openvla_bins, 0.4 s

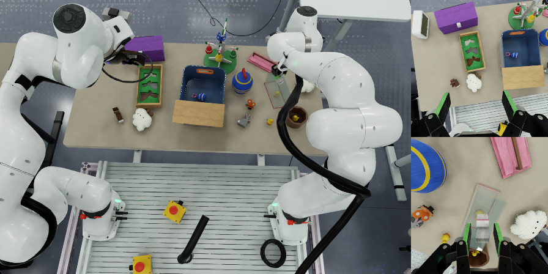R 338 -282 1228, -2 39 92, 84 -49 23, 43. L -265 -249 916, 5 -2 100, 99 15 -4, 89. Camera 1149, 2 -39 -92

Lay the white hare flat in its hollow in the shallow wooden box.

128 129 131 128 128 128 124 128 128 128 128 128 128 255
